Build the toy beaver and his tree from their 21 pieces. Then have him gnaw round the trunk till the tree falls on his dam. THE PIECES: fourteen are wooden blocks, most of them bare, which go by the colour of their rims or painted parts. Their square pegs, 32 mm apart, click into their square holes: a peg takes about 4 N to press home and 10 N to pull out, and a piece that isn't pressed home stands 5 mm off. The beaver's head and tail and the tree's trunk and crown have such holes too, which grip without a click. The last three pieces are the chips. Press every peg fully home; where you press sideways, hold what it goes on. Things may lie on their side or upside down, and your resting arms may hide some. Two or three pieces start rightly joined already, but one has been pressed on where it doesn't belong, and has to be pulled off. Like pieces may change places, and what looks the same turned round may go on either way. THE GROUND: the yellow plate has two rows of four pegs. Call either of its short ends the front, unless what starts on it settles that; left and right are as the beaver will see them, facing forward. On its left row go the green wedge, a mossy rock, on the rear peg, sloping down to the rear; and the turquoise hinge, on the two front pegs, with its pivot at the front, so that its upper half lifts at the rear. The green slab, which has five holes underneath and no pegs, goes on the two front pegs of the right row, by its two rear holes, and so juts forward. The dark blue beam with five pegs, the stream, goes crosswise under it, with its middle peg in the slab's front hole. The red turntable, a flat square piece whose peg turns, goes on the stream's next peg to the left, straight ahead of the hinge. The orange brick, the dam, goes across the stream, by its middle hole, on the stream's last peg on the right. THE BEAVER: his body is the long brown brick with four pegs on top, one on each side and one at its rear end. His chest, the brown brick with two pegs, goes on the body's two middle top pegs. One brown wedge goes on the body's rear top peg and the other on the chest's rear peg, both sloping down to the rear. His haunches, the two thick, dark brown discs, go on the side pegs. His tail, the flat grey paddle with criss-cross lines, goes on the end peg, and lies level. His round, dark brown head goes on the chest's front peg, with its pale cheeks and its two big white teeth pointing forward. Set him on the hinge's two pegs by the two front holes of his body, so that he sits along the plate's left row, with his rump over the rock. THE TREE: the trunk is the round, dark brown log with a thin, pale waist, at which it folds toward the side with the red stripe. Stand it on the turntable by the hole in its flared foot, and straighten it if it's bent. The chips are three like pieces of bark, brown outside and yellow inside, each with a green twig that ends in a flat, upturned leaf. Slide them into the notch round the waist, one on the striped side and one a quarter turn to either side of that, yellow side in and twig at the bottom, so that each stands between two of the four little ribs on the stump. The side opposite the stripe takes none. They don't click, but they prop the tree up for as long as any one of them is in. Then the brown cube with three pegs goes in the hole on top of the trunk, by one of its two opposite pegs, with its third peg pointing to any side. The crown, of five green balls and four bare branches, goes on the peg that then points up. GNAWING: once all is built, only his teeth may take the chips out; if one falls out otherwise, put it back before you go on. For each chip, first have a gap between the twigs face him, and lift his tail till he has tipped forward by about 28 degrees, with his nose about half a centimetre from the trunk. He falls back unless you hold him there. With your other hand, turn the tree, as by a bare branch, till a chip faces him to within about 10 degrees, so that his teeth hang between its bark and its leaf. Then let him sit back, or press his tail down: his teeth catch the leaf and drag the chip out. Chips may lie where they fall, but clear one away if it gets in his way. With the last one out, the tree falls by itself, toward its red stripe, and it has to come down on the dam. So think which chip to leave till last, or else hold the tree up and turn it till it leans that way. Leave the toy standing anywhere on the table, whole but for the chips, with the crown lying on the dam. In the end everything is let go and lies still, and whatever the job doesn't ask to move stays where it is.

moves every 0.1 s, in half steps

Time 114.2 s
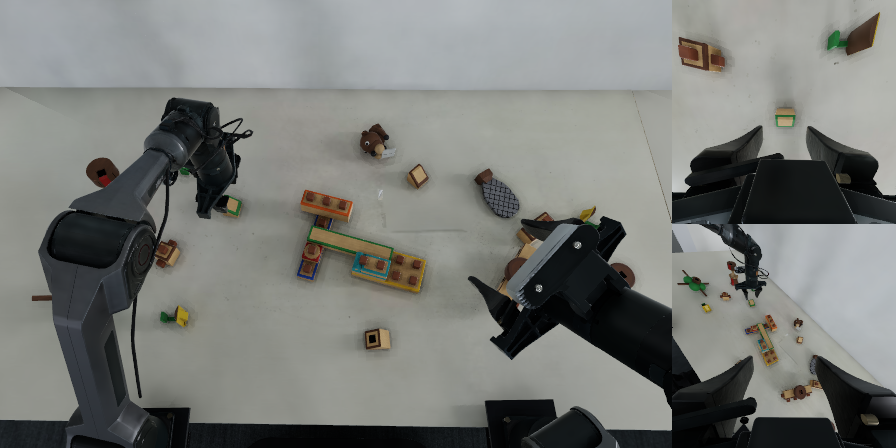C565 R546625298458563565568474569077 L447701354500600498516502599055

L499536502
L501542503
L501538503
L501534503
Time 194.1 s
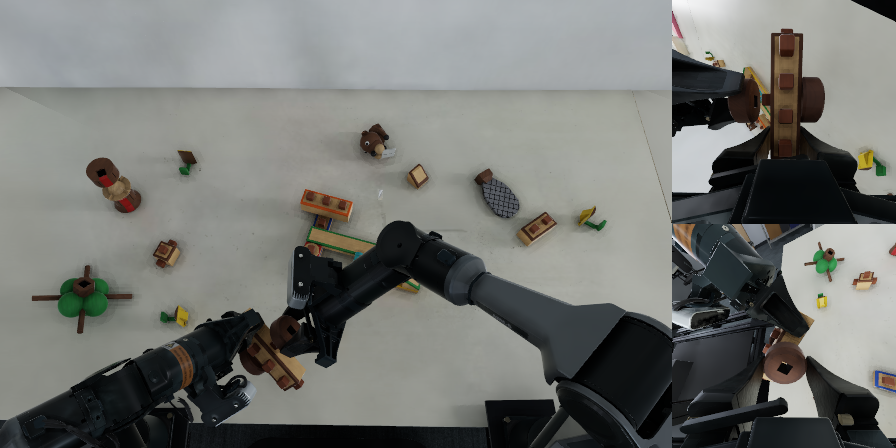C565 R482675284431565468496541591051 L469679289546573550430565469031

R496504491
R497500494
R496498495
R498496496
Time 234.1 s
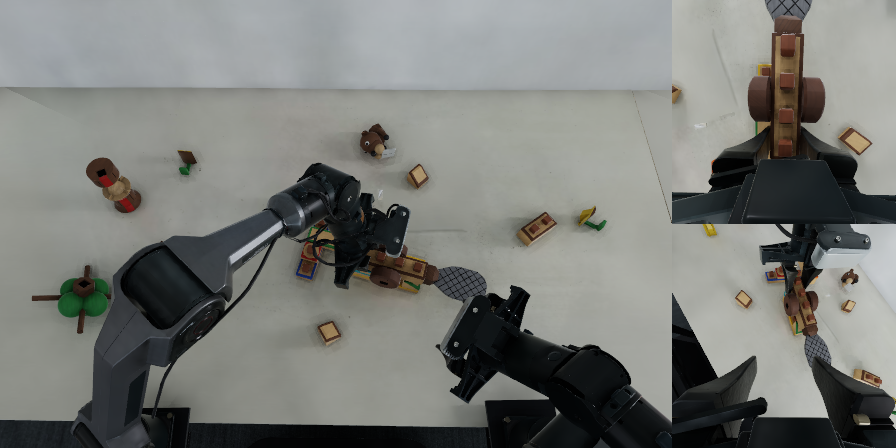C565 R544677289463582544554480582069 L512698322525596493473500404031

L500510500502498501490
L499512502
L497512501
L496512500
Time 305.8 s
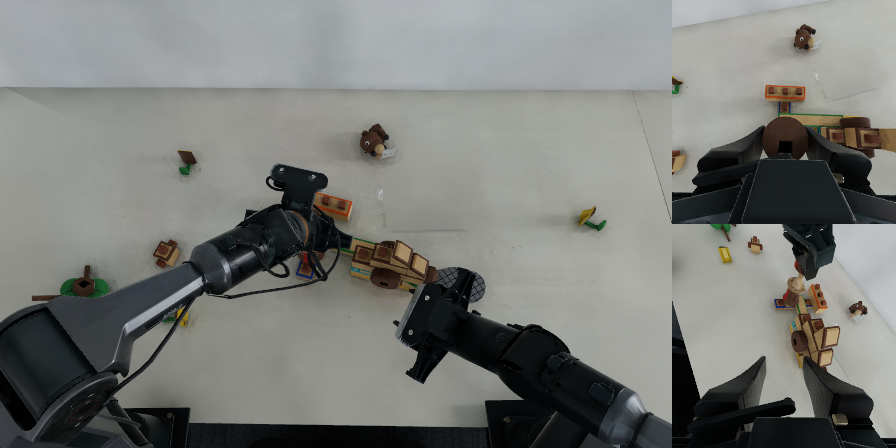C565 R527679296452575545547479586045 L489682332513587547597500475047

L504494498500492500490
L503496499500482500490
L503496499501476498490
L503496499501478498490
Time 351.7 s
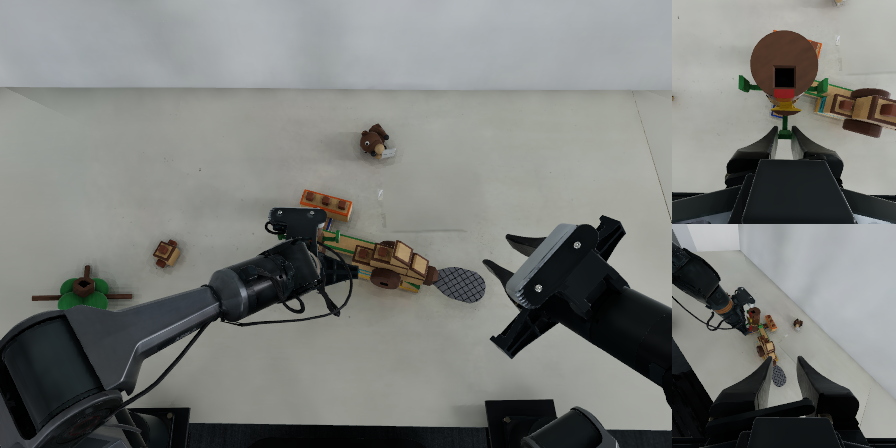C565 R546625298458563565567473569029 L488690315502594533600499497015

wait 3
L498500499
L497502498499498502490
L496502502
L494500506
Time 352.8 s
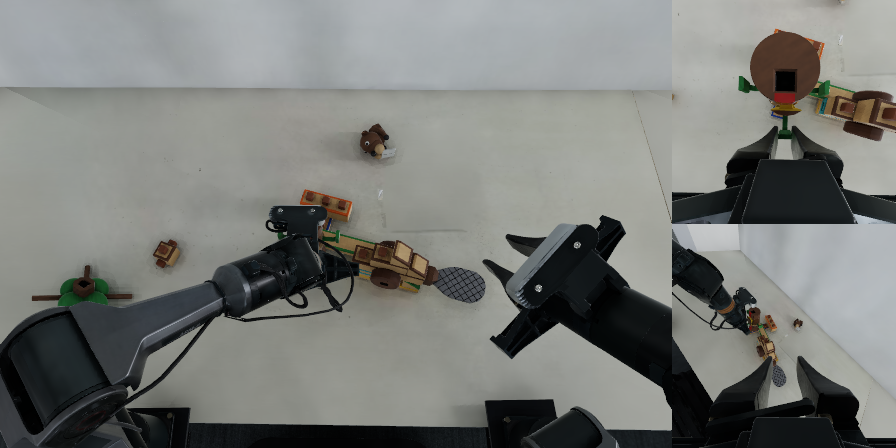C565 R546625298458563565567473569029 L489690315501595531600499498015

L496502507495502501490
L496502507492502502490
L495500509490502501490
L495500509491500499490
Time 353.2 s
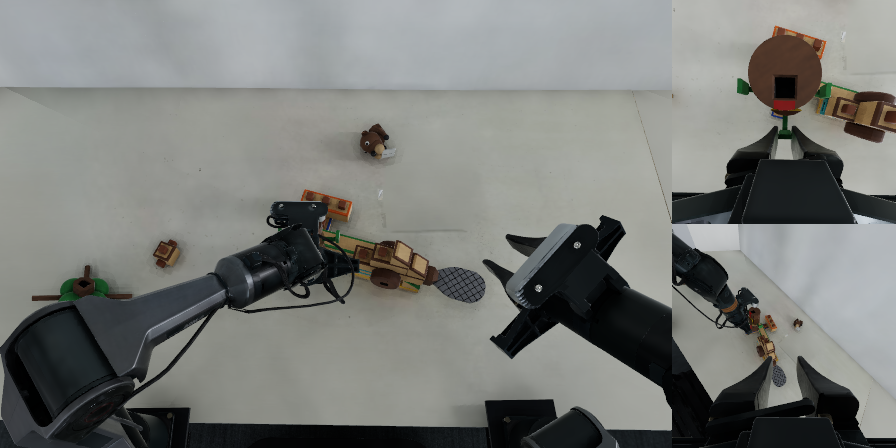C565 R546625298458563565567473569029 L488690316501596527600500498015

L495498509
L495500509
L496500507
L498500508
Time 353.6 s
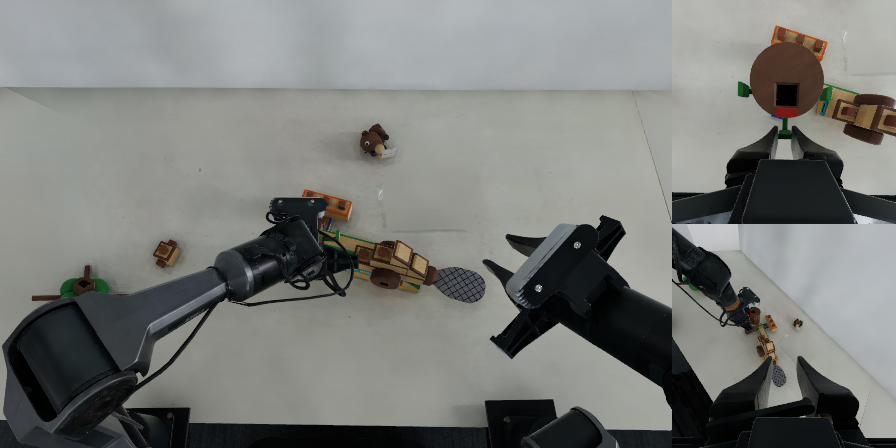C565 R546625298458563565567473569029 L488690317501597526600499499015

L496500507
L497500505
L495500504
L495500504
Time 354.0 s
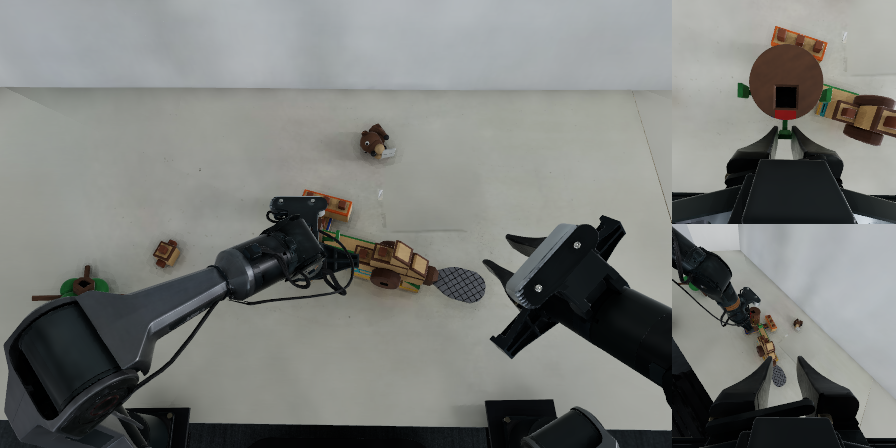C565 R546625298458563565567473569029 L488690317501597526600499499015

L495500504
L498500503
hold
hold
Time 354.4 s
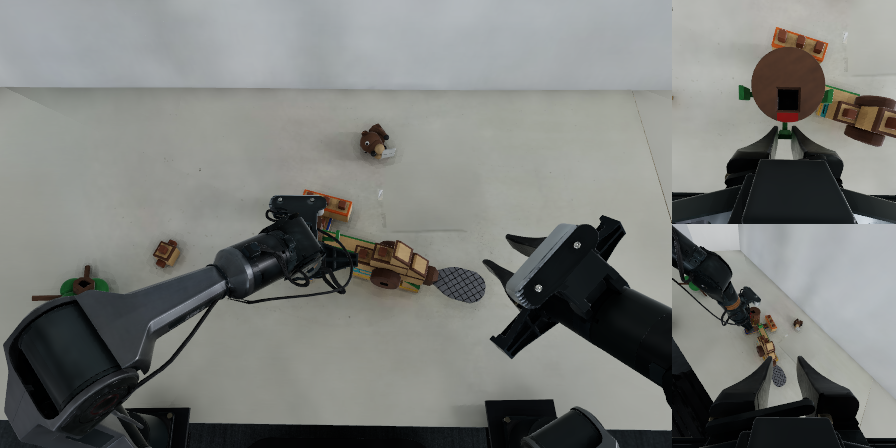C565 R546625298458563565567473569029 L488690318501597526600499498015

hold
R488502514497500501540 L500500500500502500515
R474502529496498502540 L501500498500502500515
R452508560491498504536 L502480492500502500512
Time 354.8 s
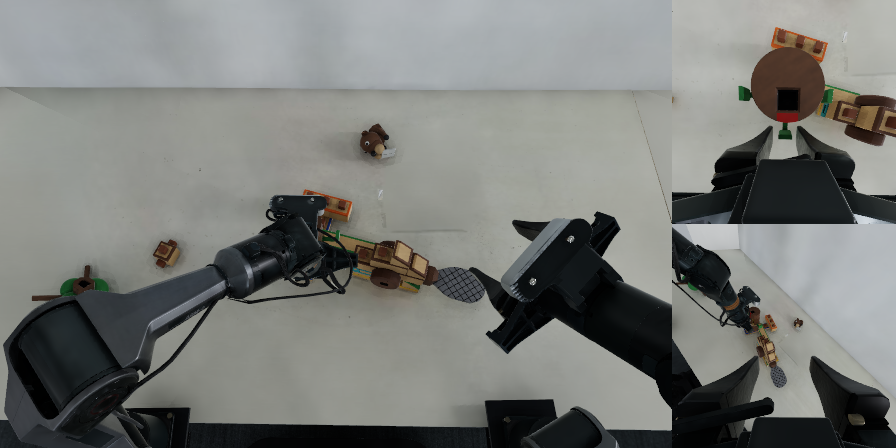C565 R544626301458564564567475569068 L488690318501597526600500498029

R432510586490496506517 L503462488
R418522614488498509506 L491424476502504497500
R414532633487498511500 L481392466504508493500
R421548646486502513500 L451380453513518482500
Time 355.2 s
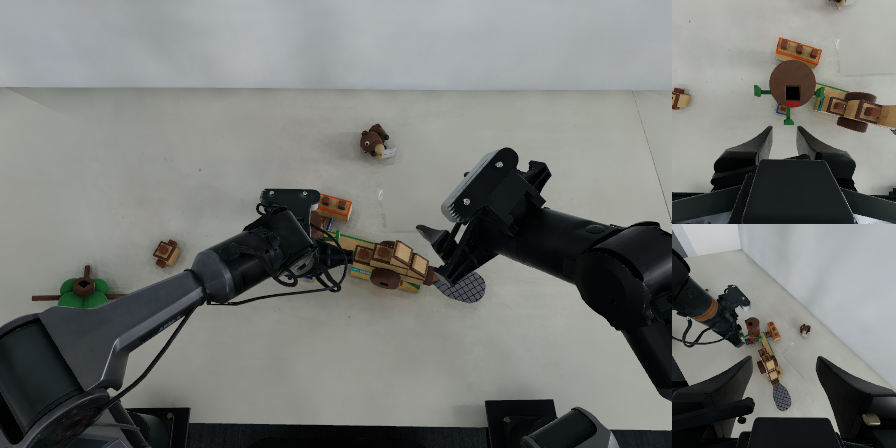C565 R531632319455568557567484572079 L485678315503596527600498496029

R428558650485504514500 L428380445518526473500
R440570648488508514500 L415406439526530471500
R450578647488510514500 L414430441529530473500
R463590645489514512500 L432456449532528477500
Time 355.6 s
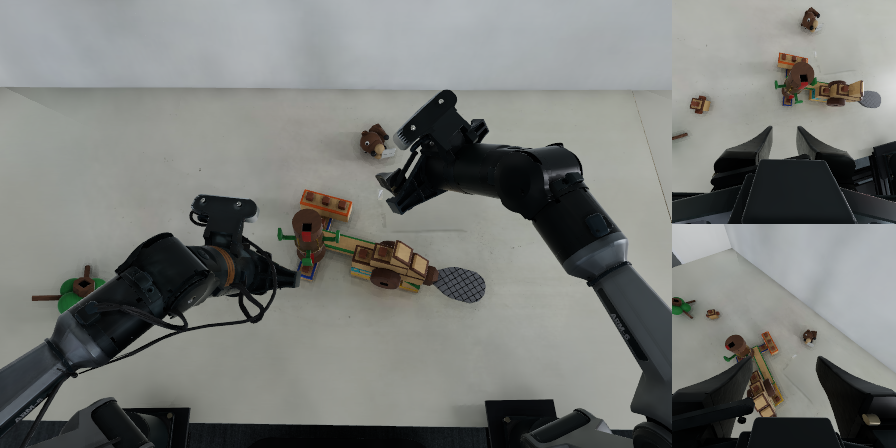C565 R522644340453571553571494570079 L473663306520591535597486482029

R472598641489516512500 L448472458532524481500
R483610633491518511500 L466484471527516485500
R491616628492518509500 L477492480522510490500
R500624620493518508500 L490496490513506494500
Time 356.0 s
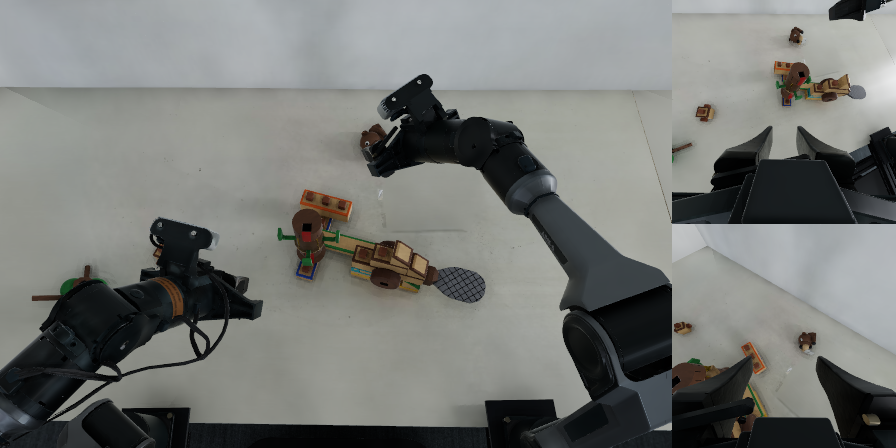C565 R519664361455573551577504563079 L465659300532584545593481469029

R506628614492520507500 L498498496507504495500
R513630602493520505500
R516628592493520505500
R513610574495516504500
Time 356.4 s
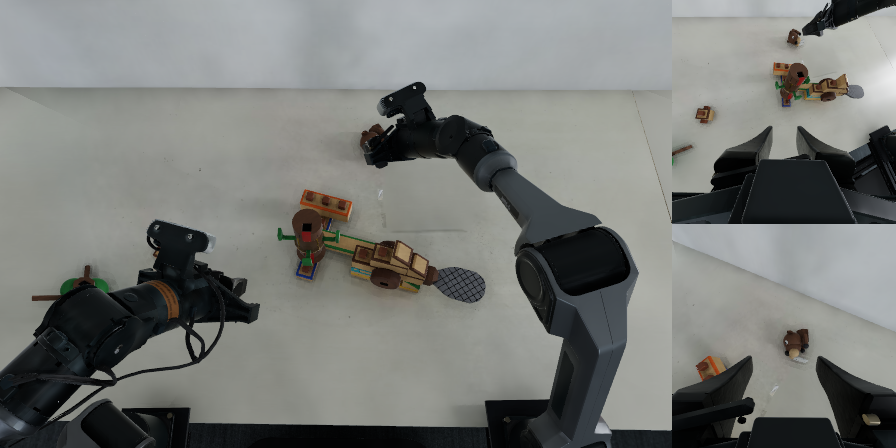C565 R522690379459575551585510552079 L465659299533582546592481467029

R508594562496512502500
R495562545500506500500
R485540535
R485516522
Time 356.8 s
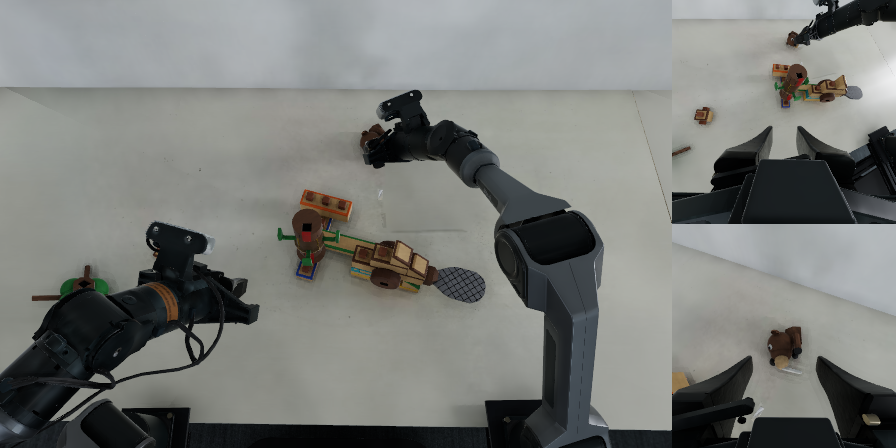C565 R522701386461576552587511548079 L465659299534582547592480467029

R486504513
R490498506
R489498503
R491500504
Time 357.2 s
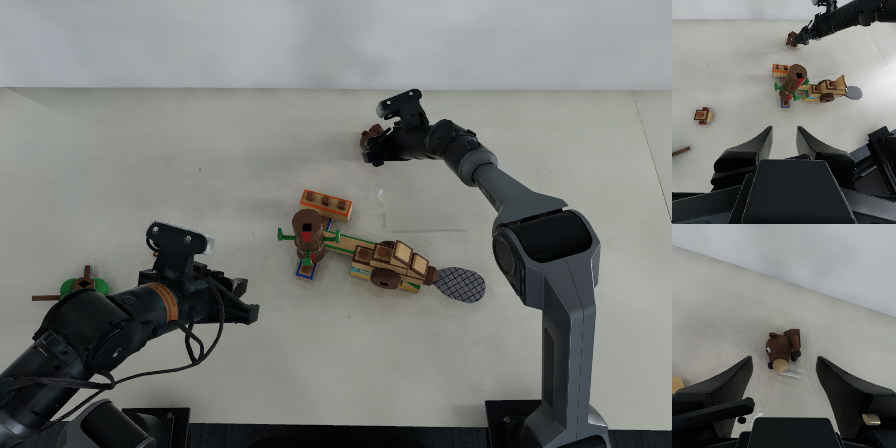C565 R522701387461576552587512548079 L465659299534581547592480467029

R491500504
R492500502
R496500500
hold
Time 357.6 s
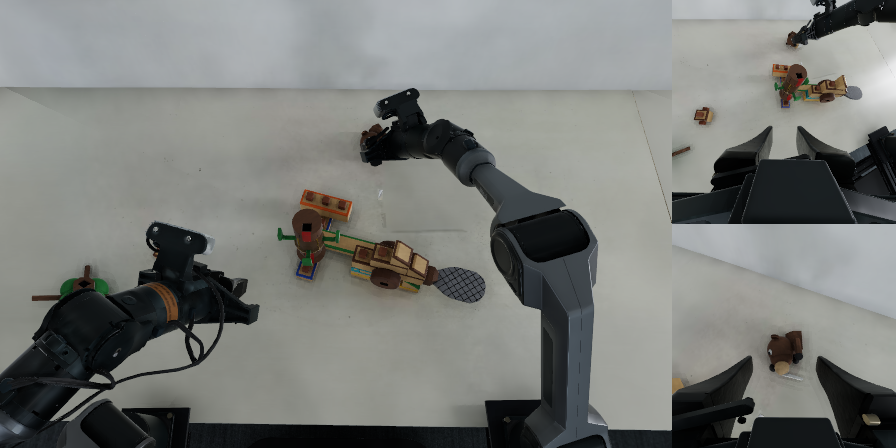C565 R521701387461576553587511548079 L465659299534581547592480467029

hold
hold
R494510506
R491518511
R486528517
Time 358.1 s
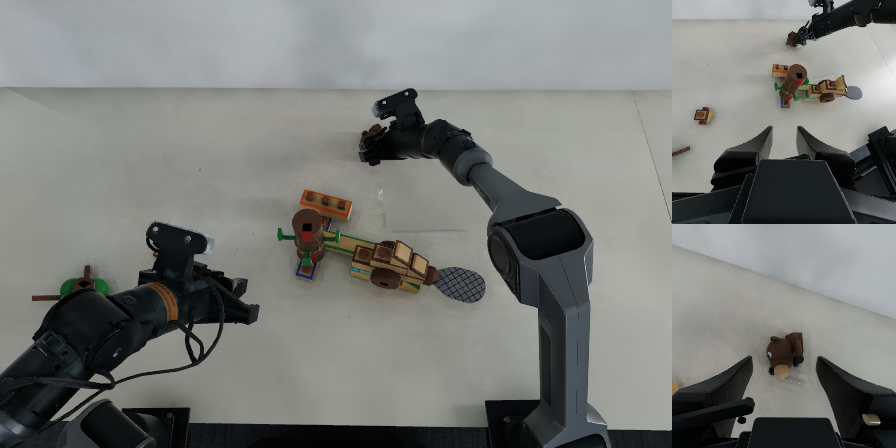C565 R520703388461575553587511548079 L465659299534581547592480467029

R485530519
R485528519
R486524517
R489518515
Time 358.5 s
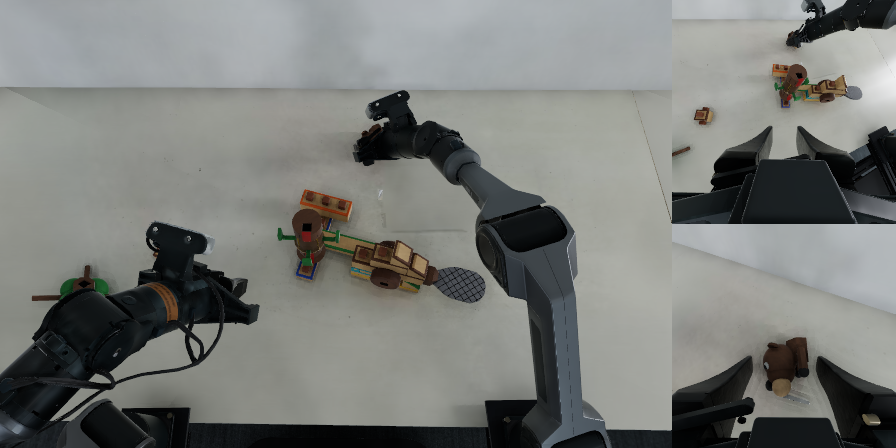C565 R518708391461576553587511548079 L465659299534581547592480467029

R491514511
R494508506
R497504501
hold
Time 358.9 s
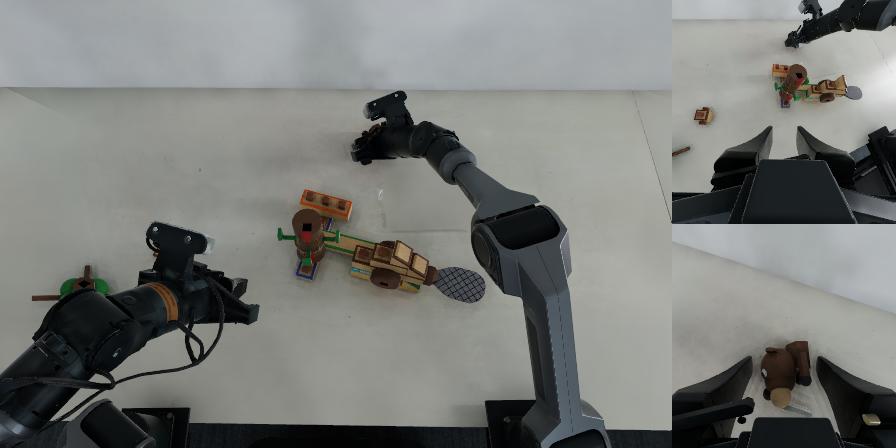C565 R517710393461575553587511548079 L465659299534581547592480467029

hold
hold
R499500497499500502460
R499500497499500502460
R499500497499500502460
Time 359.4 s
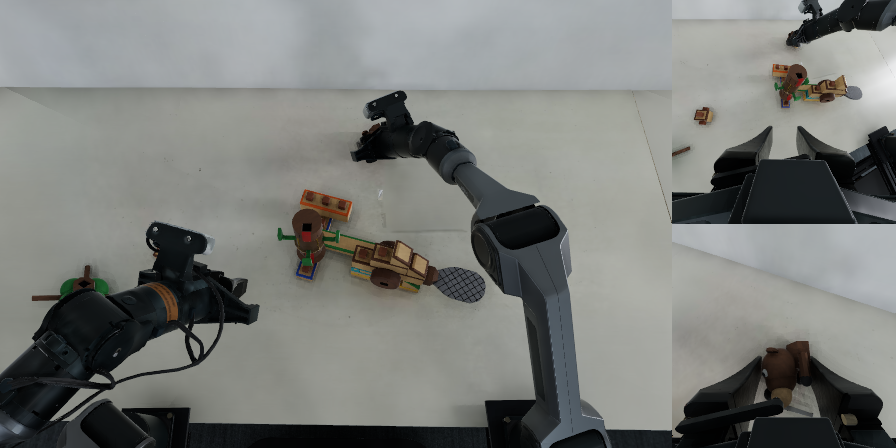C565 R517710393461575553587511548055 L465659299534581547592480467029

R499500497499498502460
R499500497500498500460
R499500497500500500460
hold
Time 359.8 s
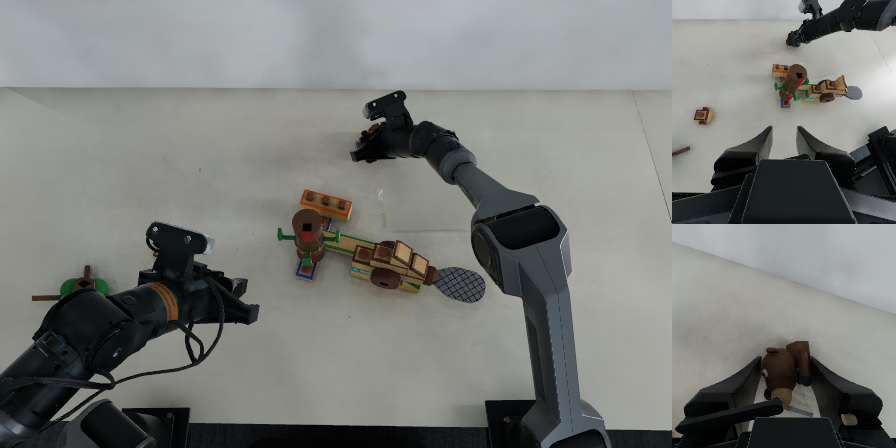C565 R516710393461575553587511549055 L465659299534581547592480467029

hold
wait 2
R500480500 L500500500500500500526
R500460500 L500500500500500500526
R516422512505502499490 L500500500500500500513
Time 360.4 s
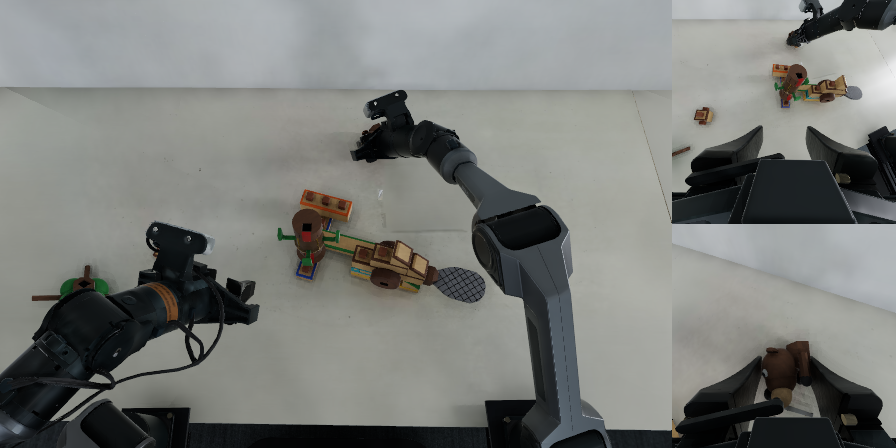C565 R517708392461576552587512548055 L465659299534581547592480467054

R530388524512502500490
R549352542522506499490
R571332557529510498490
R589324558533512496490
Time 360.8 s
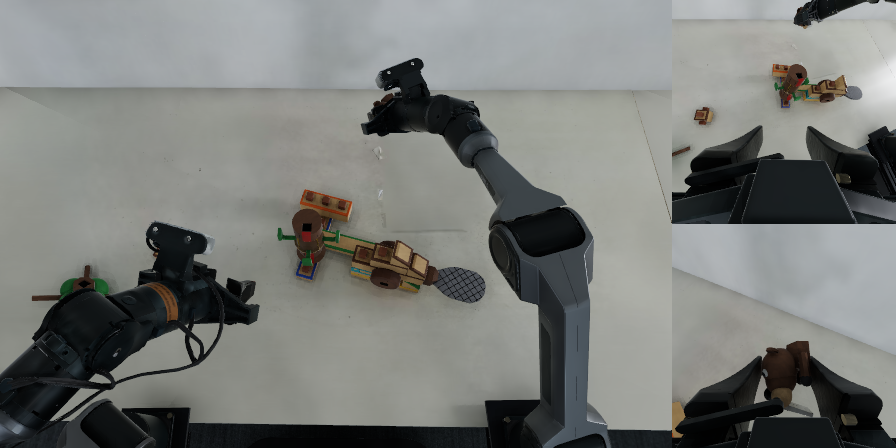C565 R523687398463570561588506546055 L465659299534581547592480467055

R596324550535512495490
R597326535534512494490
R598324526534514494490
R599324513532514493490
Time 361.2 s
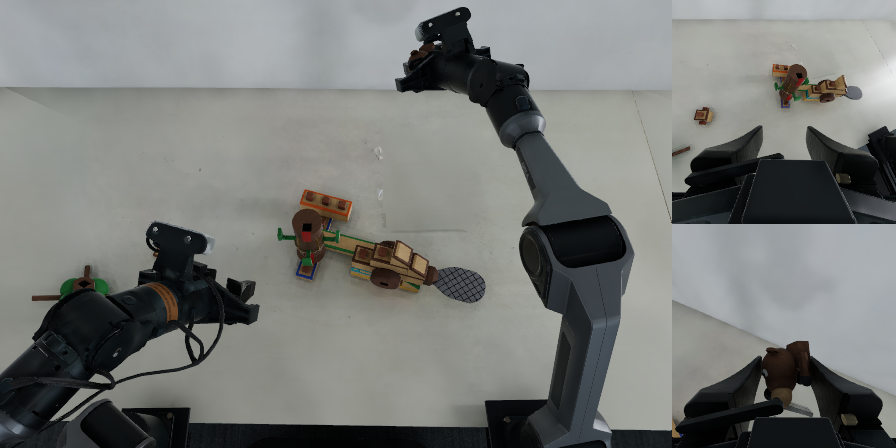C565 R536665404469561573591498541055 L465659299534581547592480467055

R600322502532514493490
R598324487530514492490
R596324474530514492490
R589326457527512493490
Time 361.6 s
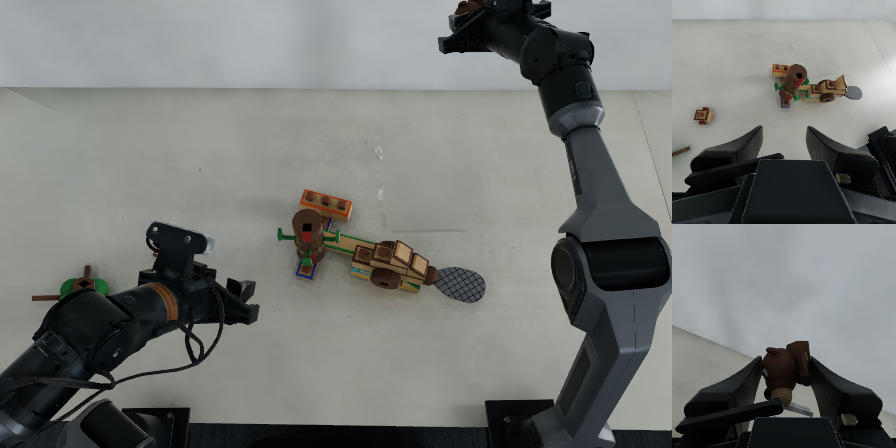C565 R551638403476549584594488533055 L465659299534581547592480467055

R584328442526512494490
R558344411521506496490
R535358386515500497490
R473422374499484506490
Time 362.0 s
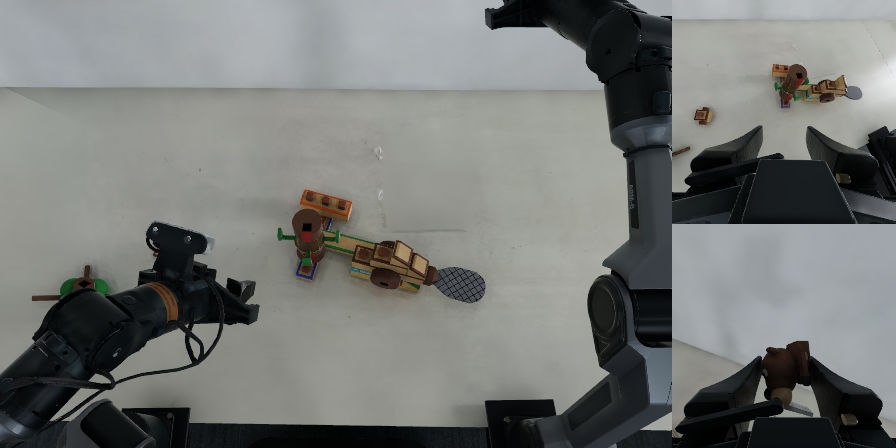C565 R560610388480538590594483528055 L465659299534581547592480467055

R422482372484470512490
R384542385469462517490
R365574397464458518490
R361588404462458517490
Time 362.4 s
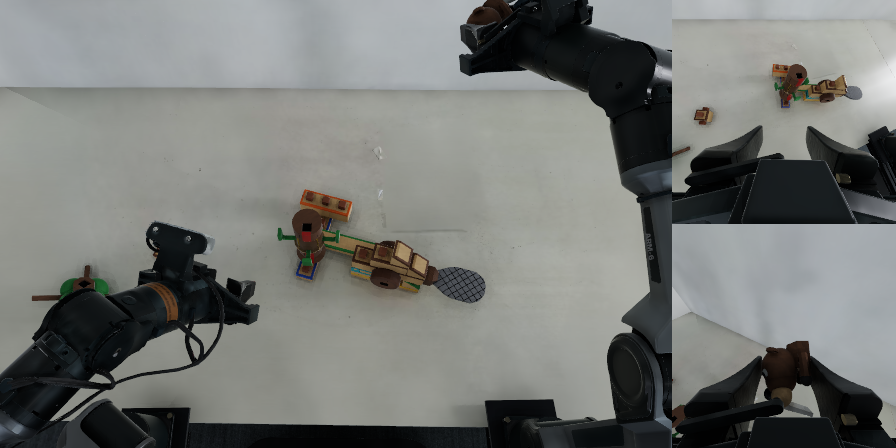C565 R543615370459548578588498547055 L465659299534581547592480467055

R365590406462458517490
R368588405462460517490
R370586402460460518490
R373584397460462518490
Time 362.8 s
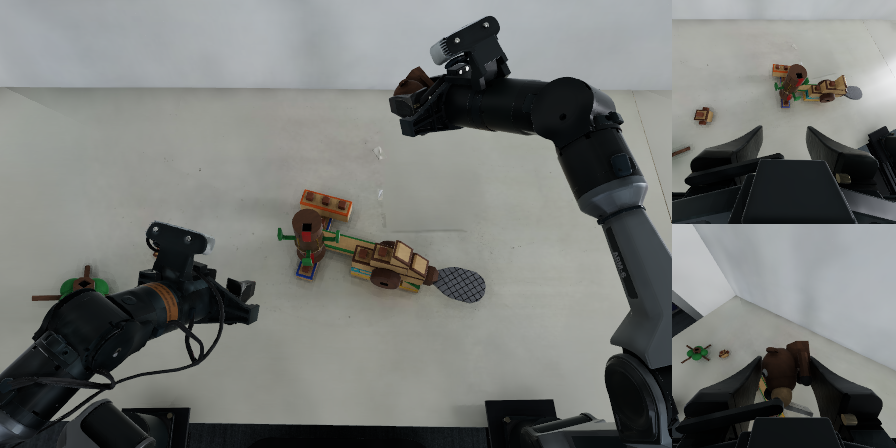C565 R521631354439559554575520563055 L465659299534581547592480467055

R376582391458462517490
R381582386457464515490
R384582380457464515490
R389588376454466513490
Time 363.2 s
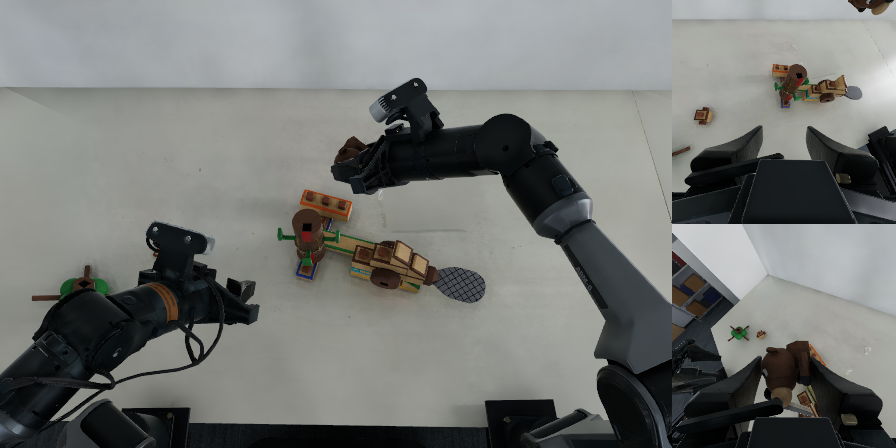C565 R502645335426562526559542569055 L465659299534581547592480467055

R393590374450466511490
R398590368449466508490
R403586364449468508490
R412582364451470504490
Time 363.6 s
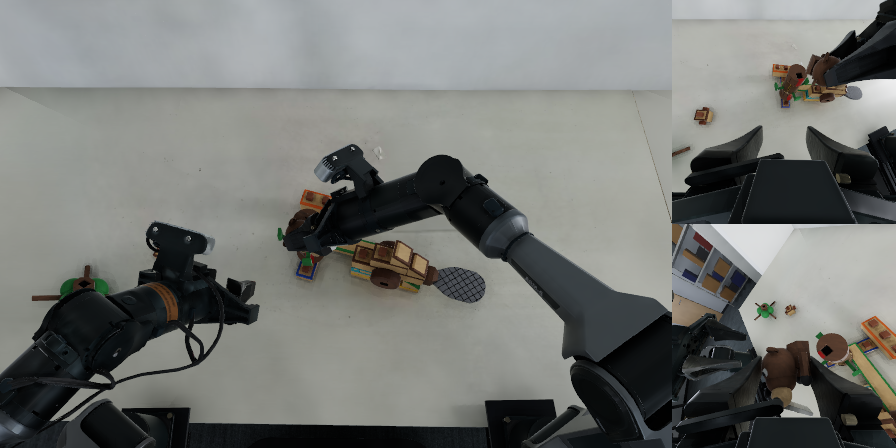C565 R485659314421562496546562563055 L465659299534581547592480467055

R418578365452472503490
R433568383459476499490
R445558399464480498490
R461540427473486498490
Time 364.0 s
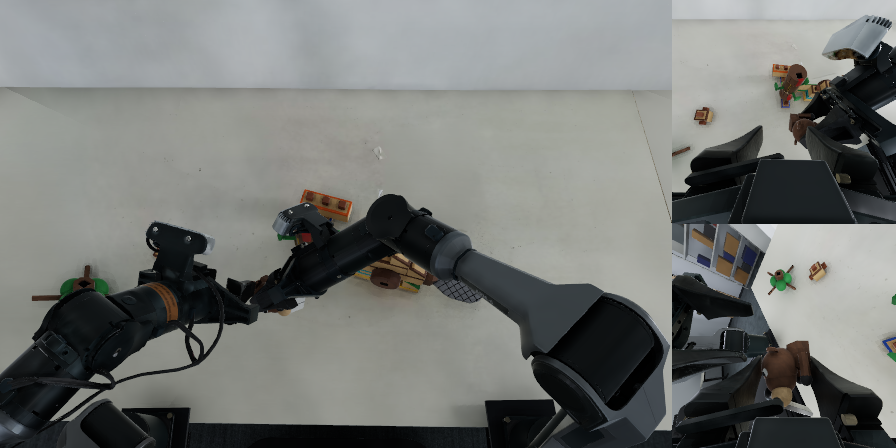C565 R474671295424559474540575553055 L465659299534581547592480467055

R474530446479490500490
R485516466487494499490 L488504500495490497500
R492508482493494500490 L478508499490482494500
R497504489495496501490 L461514496481464485500
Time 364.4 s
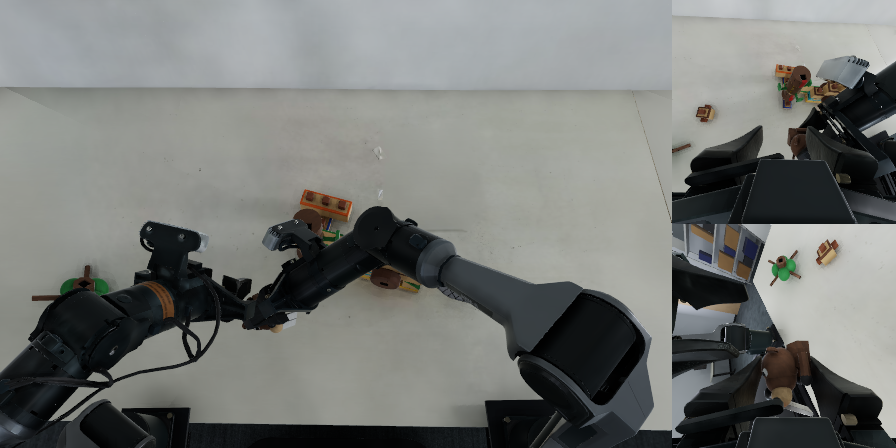C565 R472673291425558470540577550055 L463659300533581547594477473055

R498502492 L449520489474450478500
R498502492 L441526482463434467500
R500502493 L441528475459424458500
R500502493 L452524470458420448500
